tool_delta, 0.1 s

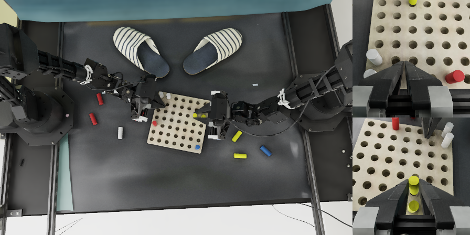R 65 817 190, -81 57 12, 8 -10 99, 11. L -52 846 231, 74 66 -15, -19 -1 -98, 0. Camera 875, 0 98 22, 100 0 0

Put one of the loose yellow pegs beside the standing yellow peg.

R492501502500497499489 L494499502500498500501
